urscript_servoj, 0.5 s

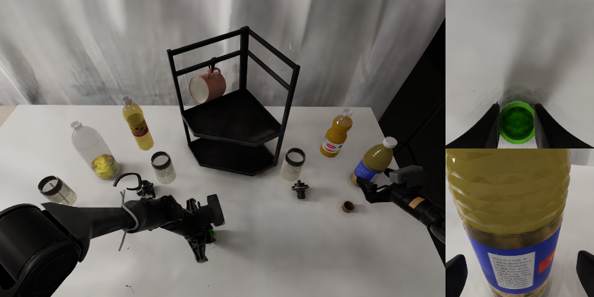R joints -36 121 -50 -71 -59 25, 422 -415 59, 86 32 -40, 35 -94 -1, 94. L joints -34 101 -41 -52 21 88, 243 69 22, 12 -40 -91, -96 -29 0, 31. Camera 2 1 717, 62 5 -79, 5 -100 -3
servoj([-0.6367, 2.1138, -0.8699, -1.2461, -1.0214, 0.4441]) # right
rq_move(14) # right
servoj([-0.6020, 1.7603, -0.7181, -0.9071, 0.3714, 1.5287]) # left
rq_move(176) # left

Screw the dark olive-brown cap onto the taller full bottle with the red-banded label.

servoj([-0.5804, 1.7752, -0.5755, -1.0957, -0.8447, 0.6491]) # right
rq_move(12) # right
servoj([-0.5578, 1.6004, -0.7684, -0.7141, 0.5454, 1.2638]) # left
rq_move(187) # left
